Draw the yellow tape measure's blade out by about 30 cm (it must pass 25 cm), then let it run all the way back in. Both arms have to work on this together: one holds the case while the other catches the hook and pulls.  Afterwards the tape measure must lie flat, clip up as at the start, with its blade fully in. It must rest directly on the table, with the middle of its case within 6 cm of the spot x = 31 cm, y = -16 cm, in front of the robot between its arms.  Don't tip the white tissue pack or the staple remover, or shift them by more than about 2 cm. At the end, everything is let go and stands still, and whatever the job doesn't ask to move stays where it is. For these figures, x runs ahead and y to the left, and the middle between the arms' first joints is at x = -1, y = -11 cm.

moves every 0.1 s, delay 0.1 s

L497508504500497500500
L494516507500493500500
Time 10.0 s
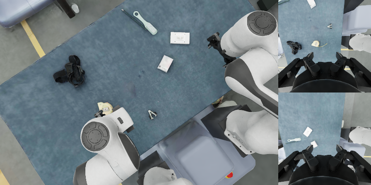C584 R572724309499600502560502420085e643641212 L471724240499600502557502418085e539640143

L488531514500484500500
L484544518499477500500
L482556522499469499500
L482562524499463498500
L482563524499458498500
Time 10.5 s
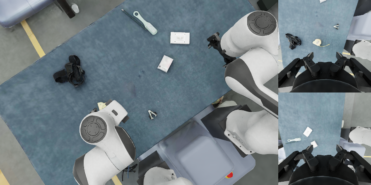C584 R572724309499600502560502420085e643641212 L465736246497600502578503437085e534636153

L482562524499456497500
L483562523499455498500
L484561523500455498500
L484561524500456498500
L485562524500458497500
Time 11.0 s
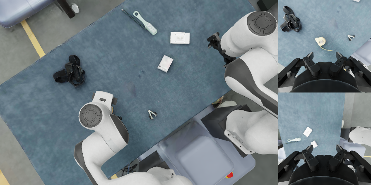C584 R572724309499600502560502420085e643641212 L459758253498600500599502488085e522633173

L486561521500463498500
L487560519500468498500
L490554514500478499500
L492547511499486499500
L495531508499493500500
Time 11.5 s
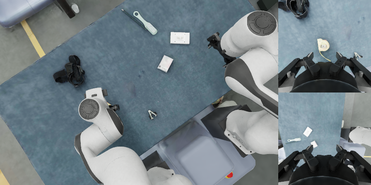C584 R572724309499600502560502420085e643641212 L456778257500600500597500525085e507635188

L496518506500496500500
L496508504
L496503503
L497502502
L498502501
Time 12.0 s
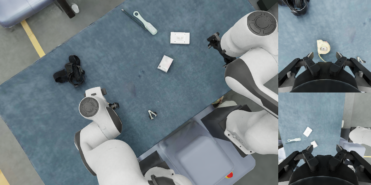C584 R572724309499600502560502420085e643641212 L455782259501600500596499528085e502637192

L499503501
L499503501
L500503500
hold
hold
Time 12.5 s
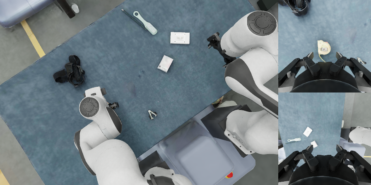C584 R572724309499600502560502420085e643641212 L455783259500600500596500528085e501637193

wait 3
L499505501
L497512501
L497522501499499500500
L498528501
L498527500
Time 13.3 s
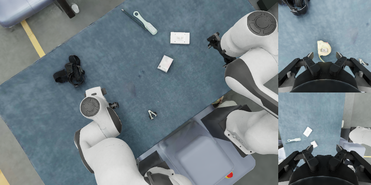C584 R572724309499600502560502420085e643641212 L455786259500600500596500528085e498639195

L498525500
L497521500
L497517500
L497514501
L498511501
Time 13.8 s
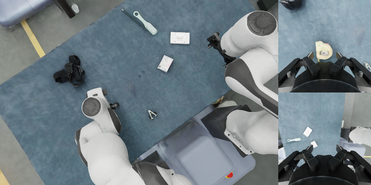C584 R572724309499600502560502420085e643641212 L455794259501600500596499529085e493642200

L498510501
L499510501
L499510500
L499509500
L499506500
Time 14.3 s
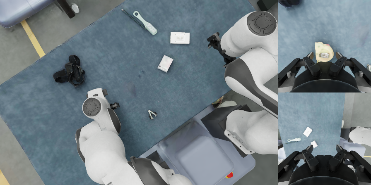C584 R572724309499600502560502420085e643641212 L455797259501600500596499529085e491644202

L499503500
hold
hold
hold
hold
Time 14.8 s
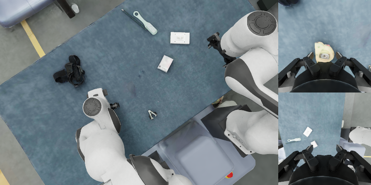C584 R572724309499600502560502420085e643641212 L454799259500600500596500529085e490645203

hold
hold
hold
hold
L500500500501499500460
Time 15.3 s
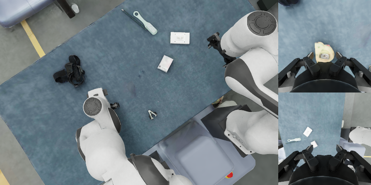C584 R572724309499600502560502420085e643641212 L454799259500600499596500529085e490645203

L500500500501499500460
L500500499500500500460
L501500499500500500460
L501500499500500500460
L501501498500500500460
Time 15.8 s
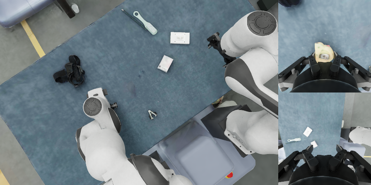C584 R572724309499600502560502420085e643641212 L454798260500600500596500529060e490645203

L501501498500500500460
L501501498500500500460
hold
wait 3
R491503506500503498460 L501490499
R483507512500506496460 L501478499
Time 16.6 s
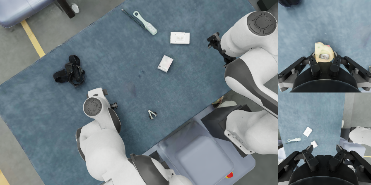C584 R572724309499600502560502420082e642640214 L454798260500600500596500529060e491644203

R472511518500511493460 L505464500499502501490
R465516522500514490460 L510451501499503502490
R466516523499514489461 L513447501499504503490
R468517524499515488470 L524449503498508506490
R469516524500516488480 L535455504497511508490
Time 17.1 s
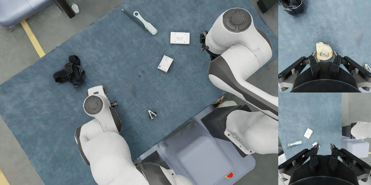C584 R562727313509600501548497412035e632636223 L455788262496600501597504526050e497640198

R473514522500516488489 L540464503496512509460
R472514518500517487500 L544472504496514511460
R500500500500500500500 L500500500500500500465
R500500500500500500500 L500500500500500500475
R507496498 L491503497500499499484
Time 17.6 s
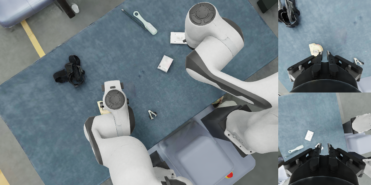C584 R553732317517599499536493407024e622633235 L466781265488599501598511515012e507636192

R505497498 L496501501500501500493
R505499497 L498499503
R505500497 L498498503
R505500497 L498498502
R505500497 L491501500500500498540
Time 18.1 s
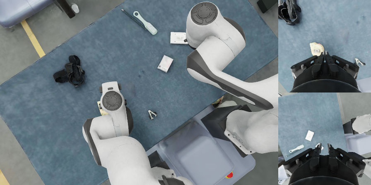C584 R554731318516599500537494407024e622633234 L465782265489599501598511517001e505637193

R505500497 L485503498500498497540
R504500496 L479505496500495495540
R502500497 L477507495500493493540
R500500498 L479508495500493493540
L483507496499494493540
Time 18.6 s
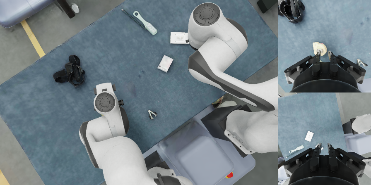C584 R555731317516599500536494407024e623633232 L460783263492600501597508522034e503637194

L489505498499496494540
L492504499499497495539
L493503498499497495530
L493503497498497495521
L491503497498497495513
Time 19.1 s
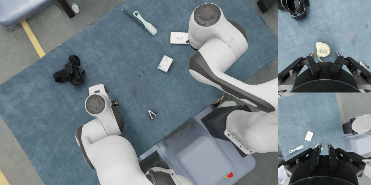C584 R555731317516599500536494407024e623633232 L455785262496600502596503528080e500638195

L491503496498498495500
L493502497499498496500
L496501498499499496500
L499500499499500496500
L500499500499500497500
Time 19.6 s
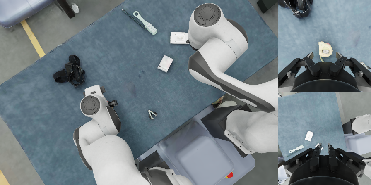C584 R555731317516599500536494407024e623633232 L453786261498600502595502530084e498639196

L501499500498500497500
L501499499498500497500
hold
hold
hold
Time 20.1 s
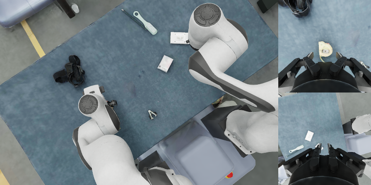C584 R555731317516599500536494407024e623633232 L453785261500600500596500530084e498639196

hold
hold
hold
hold
hold
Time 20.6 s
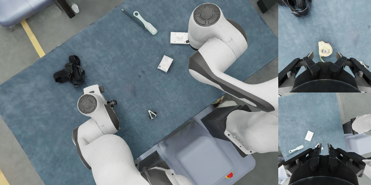C584 R555731317516599500536494407024e623633232 L453786261500600500596500529084e498639197

L501505500
L503510500
L502519500
L502524501
L500524502
L498523503
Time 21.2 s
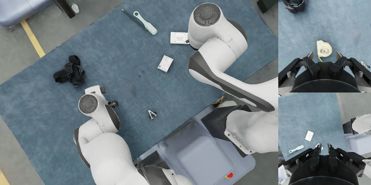C584 R555731317516599500536494407024e623633232 L454790260502600499596498529084e496641198

L496519504502501503500
L495516504502501503500
L494514503502501503500
L494511503501501503500
L494510502501501504500
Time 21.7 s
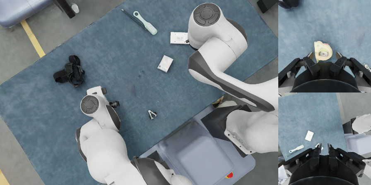C584 R555731317516599500536494407024e623633232 L455796261504600499596497529084e492644202

L494510502501501504500
L495511502501500504500
L496508503501500504500
L496506504501500504500
L497503504502500504500
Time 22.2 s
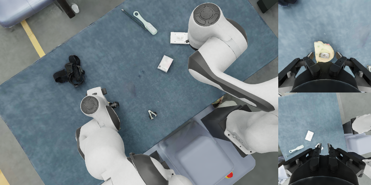C584 R555731317516599500536494407024e623633232 L455799260504600499596497529084e490645204

L497502504502500504500
L497501503501500504500
L497501503501500503500
L499501502
hold
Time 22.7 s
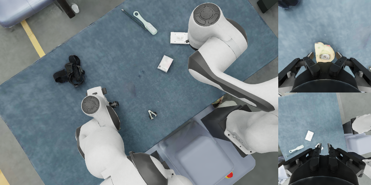C584 R555731317516599500536494407024e623633232 L454799261501600500596499528084e490646205

hold
hold
hold
hold
hold
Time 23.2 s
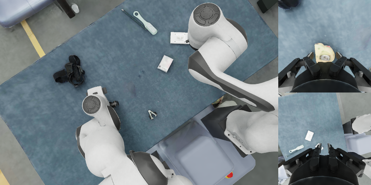C584 R555731317516599500536494407024e623633232 L454800261501600500596499529084e490646205

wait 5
L500499500500500500460
L500499500500500500460
L500499500500500500460
L500499500500500500460
L500499500500500500460
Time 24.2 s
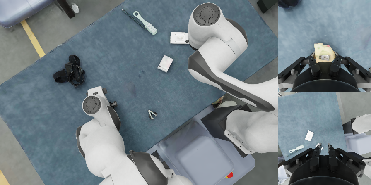C584 R555731317516599500536494407024e623633232 L454800261501600500596499529061e490646205

L500499500500500500460
L500499500500500500460
L500499500500500500460
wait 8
R494502505500502498500 L500488500
R488504510500505497500 L500476500
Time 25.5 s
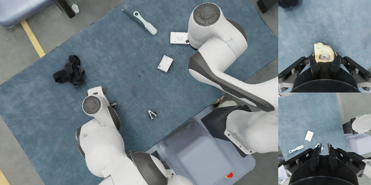C584 R555731317516599500536494407024e622633233 L454800261501600500596499529061e490645205

R480508513500508494500 L505463501500502502490
R474512516500510492500 L511453500499503503490
R474513516500510491500 L515453499498504503490
R474514515500511490500 L526458501497508506490
R475514513500512489500 L535465504496511508490
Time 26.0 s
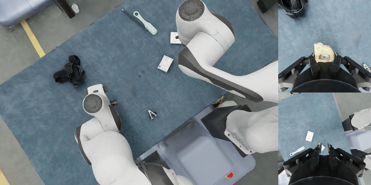C584 R547733320522597496524491403024e615633243 L455786263496600501597504524061e498640198

R477512512500512490500 L538472505496512509490
R476513508501513489500 L543479506496514511490
R475514506501514488500 L543482507496515513490
R479511504501511490500 L533487504497512511490
R477513501501512490500 L533489505498513512490
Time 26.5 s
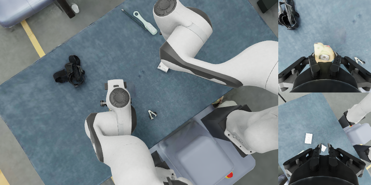C584 R540737320532594491508488401024e607635254 L469779267483599500598517507061e508636192

R476514499501514489500 L534490507498515514490
R475515495501516487500 L538491509499517516490
R474517493501516486500 L541491511500518517490
R474518491501517486500 L542491512501519518490
R475519490501517486500 L540491513502519518490
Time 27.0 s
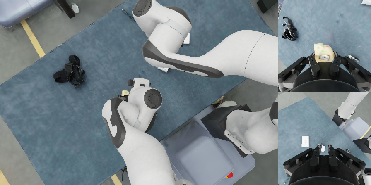C584 R533742317542589482486487402024e598640265 L484778270467594506593534486061e514635190

R477520489501517486500 L539491514504519518490
R478520487501517486500 L539492515505518518490
R480520485500517487500 L540492516506518518490
R481521483500517488500 L541493517507517518490
R484516486499514491500 L531494515506513514490
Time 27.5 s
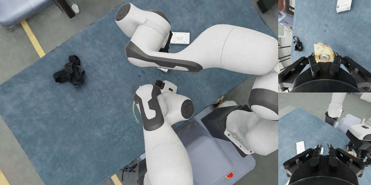C584 R526749310552581472464492407024e587647274 L501776275452585522578553466061e519635190

R487516485499513492500 L532495516506512512490
R489516485500513492500 L531497517505511510490
R491515485500513493500 L531499517505511510490
R493512489500509495500 L524500516504507508490
R495513488500508495500 L522500516504505506490
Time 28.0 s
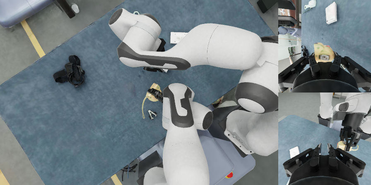C584 R523755304555575463448496415024e581653278 L515775278446575538562566458061e523635191

R498513488500508495500 L519500517503504505490
R499514487500508495500 L518500517503504504490
R500514488500507496500 L517501516503503504490
R500512490500506496500 L515501514502503503490
R502511492500505497500 L511501512502502503490
